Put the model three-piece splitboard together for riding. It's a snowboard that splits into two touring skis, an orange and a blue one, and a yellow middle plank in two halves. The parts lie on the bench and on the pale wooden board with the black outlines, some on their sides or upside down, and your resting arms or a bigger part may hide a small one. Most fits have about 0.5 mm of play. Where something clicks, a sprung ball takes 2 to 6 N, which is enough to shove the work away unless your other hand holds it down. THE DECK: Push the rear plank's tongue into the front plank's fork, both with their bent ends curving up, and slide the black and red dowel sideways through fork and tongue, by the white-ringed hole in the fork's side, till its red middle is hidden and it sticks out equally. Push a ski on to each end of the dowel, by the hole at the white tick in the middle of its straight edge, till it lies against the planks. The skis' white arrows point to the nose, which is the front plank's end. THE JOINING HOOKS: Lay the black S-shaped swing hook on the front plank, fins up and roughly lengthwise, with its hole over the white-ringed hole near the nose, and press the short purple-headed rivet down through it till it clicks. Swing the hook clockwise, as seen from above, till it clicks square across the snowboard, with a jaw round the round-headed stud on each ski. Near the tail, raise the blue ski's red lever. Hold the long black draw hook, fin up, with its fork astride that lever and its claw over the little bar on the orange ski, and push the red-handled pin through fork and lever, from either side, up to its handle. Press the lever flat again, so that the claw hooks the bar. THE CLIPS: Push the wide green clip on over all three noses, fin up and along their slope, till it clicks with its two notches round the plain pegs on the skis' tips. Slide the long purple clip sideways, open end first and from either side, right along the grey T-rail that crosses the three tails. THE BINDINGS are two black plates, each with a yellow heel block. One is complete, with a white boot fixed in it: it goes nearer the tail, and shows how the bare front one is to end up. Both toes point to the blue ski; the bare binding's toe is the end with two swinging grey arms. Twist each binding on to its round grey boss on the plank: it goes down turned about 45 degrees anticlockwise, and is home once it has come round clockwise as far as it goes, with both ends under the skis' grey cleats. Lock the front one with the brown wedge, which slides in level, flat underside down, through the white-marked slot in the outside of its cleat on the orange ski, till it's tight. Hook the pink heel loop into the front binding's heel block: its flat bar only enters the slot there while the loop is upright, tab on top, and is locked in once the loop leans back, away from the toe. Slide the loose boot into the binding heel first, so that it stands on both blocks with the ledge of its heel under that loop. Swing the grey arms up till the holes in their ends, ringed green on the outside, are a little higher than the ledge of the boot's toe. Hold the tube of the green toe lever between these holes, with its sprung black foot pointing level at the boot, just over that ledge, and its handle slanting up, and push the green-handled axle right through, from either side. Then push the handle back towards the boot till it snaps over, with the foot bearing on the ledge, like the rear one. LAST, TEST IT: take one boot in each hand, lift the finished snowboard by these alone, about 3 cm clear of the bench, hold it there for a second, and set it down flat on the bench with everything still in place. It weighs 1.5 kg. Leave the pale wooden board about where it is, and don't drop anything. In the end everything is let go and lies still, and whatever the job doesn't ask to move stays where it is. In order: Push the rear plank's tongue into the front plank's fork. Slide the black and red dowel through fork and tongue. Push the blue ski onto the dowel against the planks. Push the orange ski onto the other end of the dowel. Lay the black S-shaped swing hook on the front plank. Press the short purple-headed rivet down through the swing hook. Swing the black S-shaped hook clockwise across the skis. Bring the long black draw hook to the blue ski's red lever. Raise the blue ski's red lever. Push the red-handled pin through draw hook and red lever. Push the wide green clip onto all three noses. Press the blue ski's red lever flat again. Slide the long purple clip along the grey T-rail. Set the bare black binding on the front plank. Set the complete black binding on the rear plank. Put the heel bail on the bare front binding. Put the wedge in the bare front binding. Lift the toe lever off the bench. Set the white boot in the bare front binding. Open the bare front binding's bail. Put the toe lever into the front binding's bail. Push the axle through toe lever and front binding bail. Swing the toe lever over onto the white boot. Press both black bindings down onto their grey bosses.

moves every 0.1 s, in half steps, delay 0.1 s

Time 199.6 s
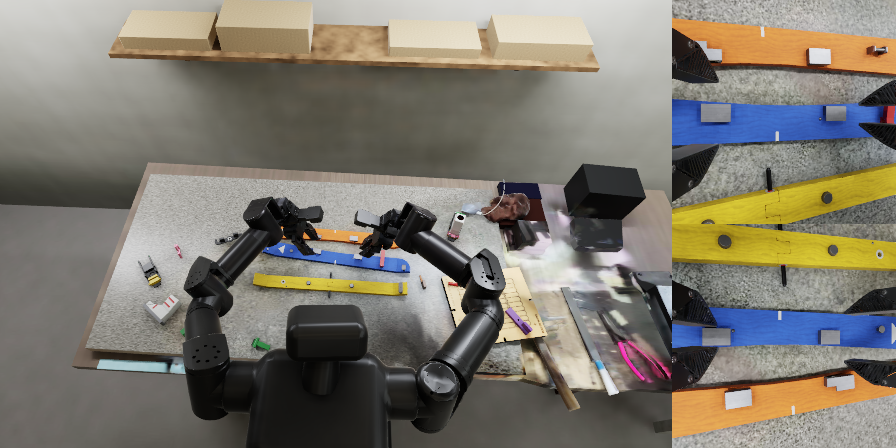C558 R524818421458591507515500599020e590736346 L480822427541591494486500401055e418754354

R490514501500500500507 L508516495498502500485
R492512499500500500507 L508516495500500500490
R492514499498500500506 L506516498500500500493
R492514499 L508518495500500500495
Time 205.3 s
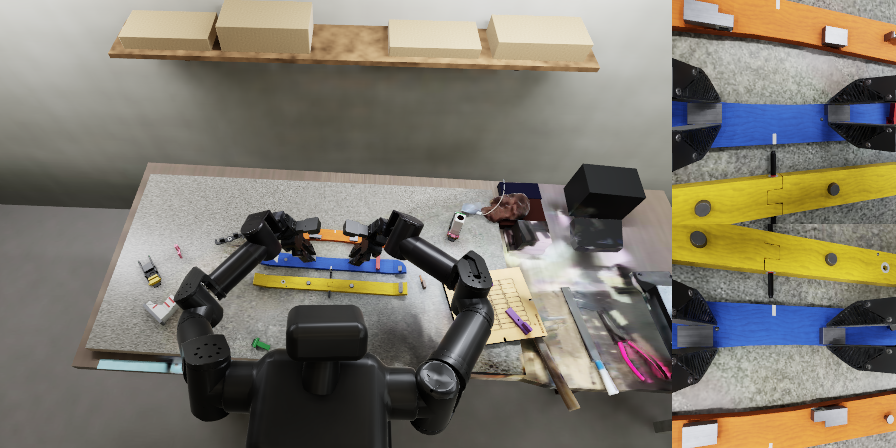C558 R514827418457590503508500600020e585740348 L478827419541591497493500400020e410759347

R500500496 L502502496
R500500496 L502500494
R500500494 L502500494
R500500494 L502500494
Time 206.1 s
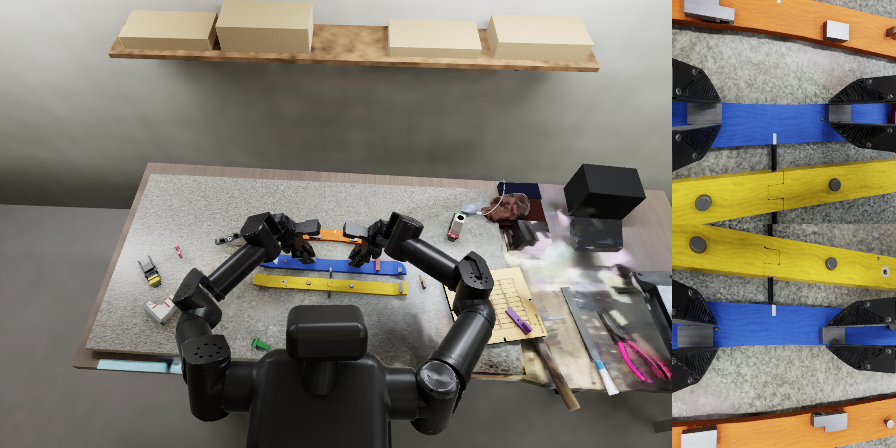C558 R514827416457590503508500600020e586741347 L478828418541591497493500400020e409760346

hold
L500500498
R500500498498498498490 L500500498498500498490
R500500496 L500500496
R500500496 L500500494
R500500494 L500500494
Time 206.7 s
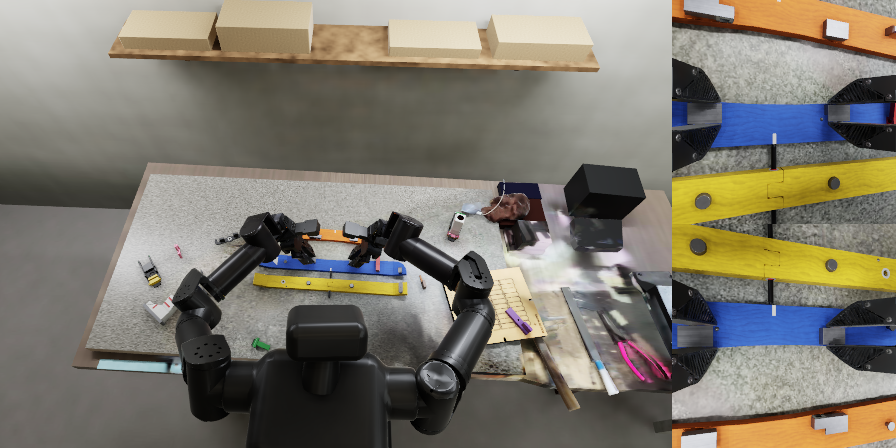C558 R514827416458591502507501600020e586740347 L478828418542591496493499400020e409760346

R500500494 L499500492
R500500494 L499500492
R500500494 L500502494
R499500492 L499502492
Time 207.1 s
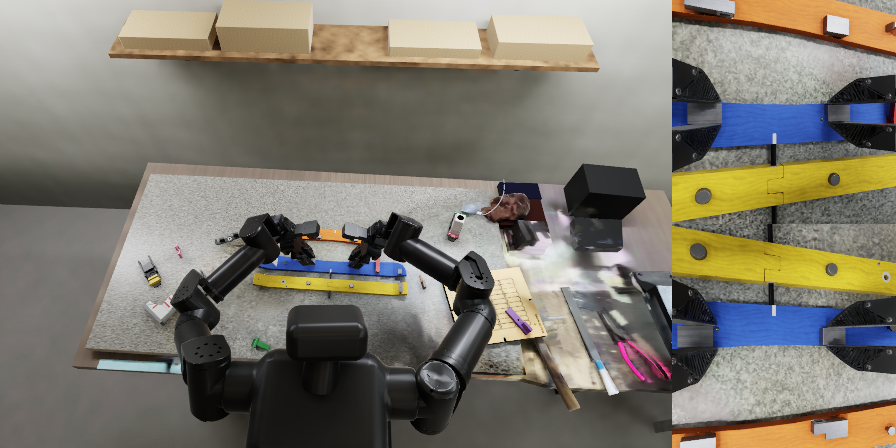C558 R514827414458591502507501600020e586740347 L478828416542591496493499400020e408760345

R499500488 L499502488
R499500490 L499502490
R499500492 L499502490
R499500492 L497502490
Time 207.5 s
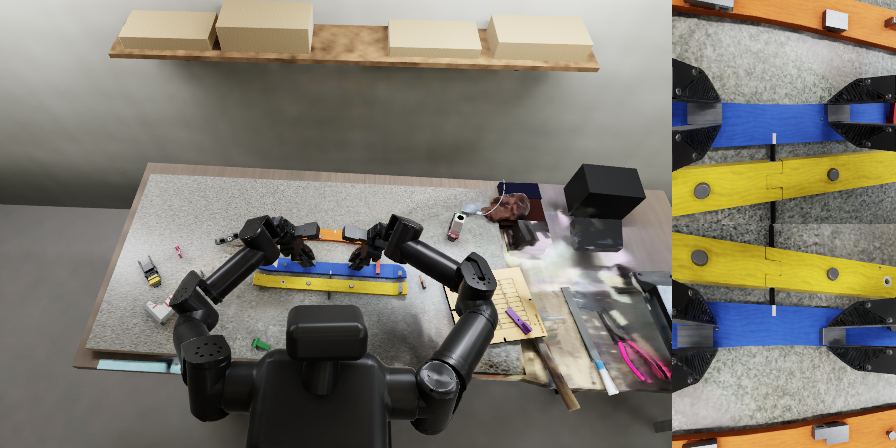C558 R514827413458591502507501600020e587740346 L478828415542591496493499400020e407761345

R498502494 L497502492
R500502494 L499502492
R499500492 L499502492
R499500492 L499502492
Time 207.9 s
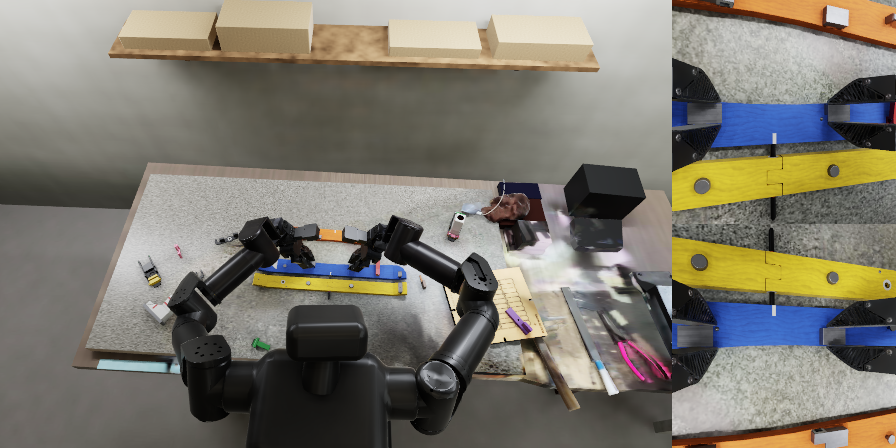C558 R514827412458591502507501600020e588740346 L478828413542591496493499400020e406761344

R499500492 L499502492
R500500494 L497502492
R500502494 L498502494
R500502494 L498502494
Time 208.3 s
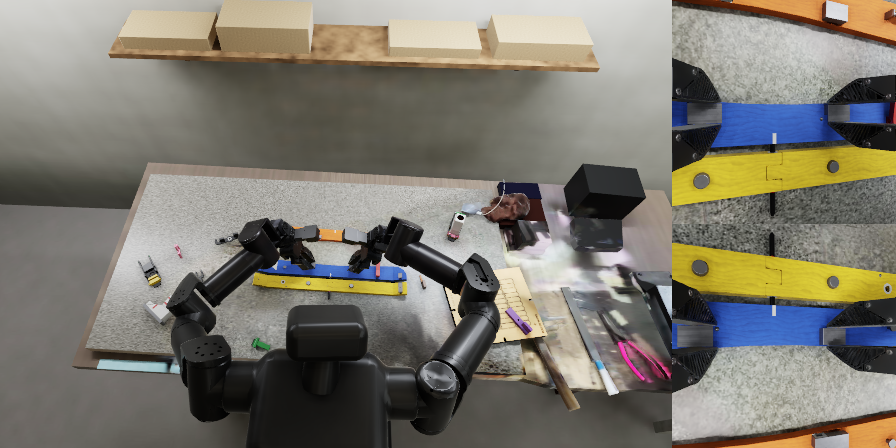C558 R514827410458591502507501600020e589740345 L478828412542591496493499400020e405762343

R500500494 L500502494
R500500494 L500502494
R500500494 L498502494
R498502494 L497502492
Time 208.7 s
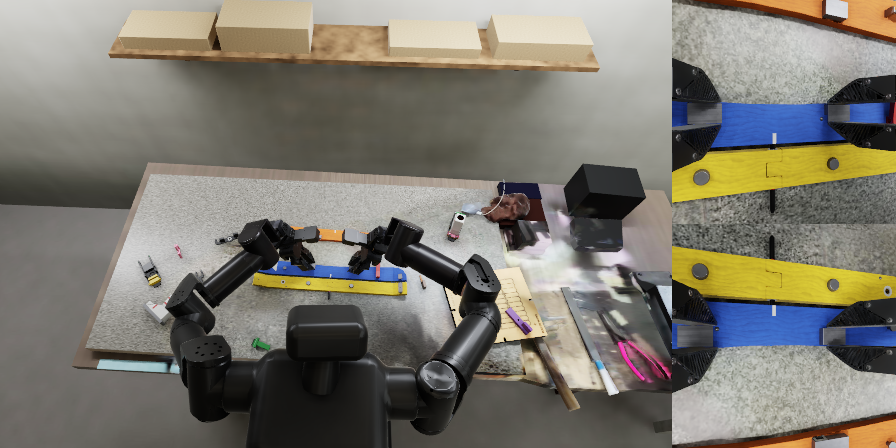C558 R514827409458591502507501600020e590740345 L478828411542591496493499400020e405762343

R500502496 L498502494
R500500496 L500502496
R500500494 L500502494
R500502494 L499502492
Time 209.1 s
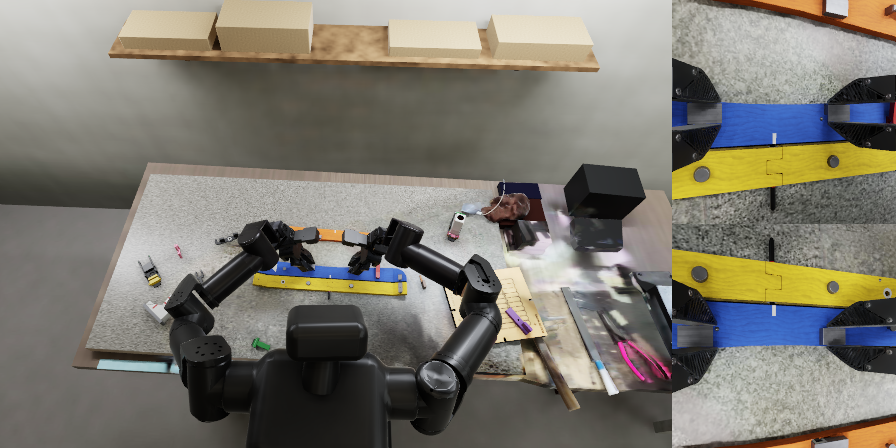C558 R514827409458591502507501600020e590740345 L478828411542591496493499400020e404762342

R500502494 L498502494
R500502496 L498502496
L500502496
L500502498
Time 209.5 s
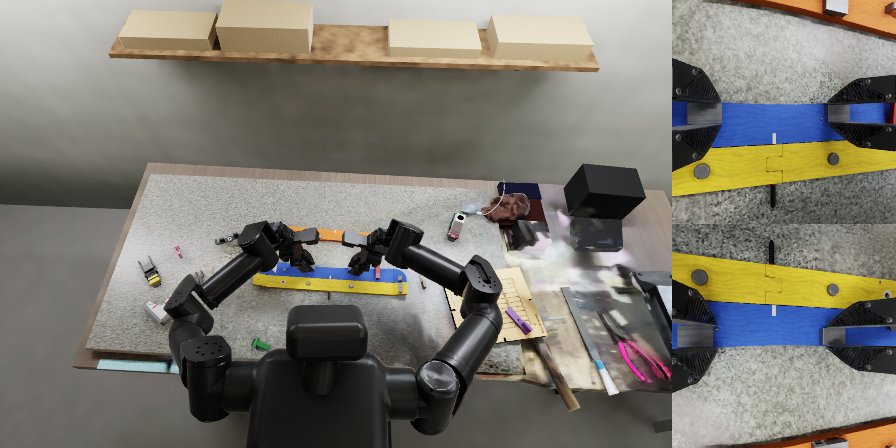C558 R514827408458591502507501600020e590740344 L478828410542591496493499400020e404762342

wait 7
R500500498500500500514 L500502498500500502514
R500500498500500500514 L500502498500500502514
R500500498500500500512 L500502498500500500512
R500498502500500500505 L498498504502498500505
R500498504 L496498504
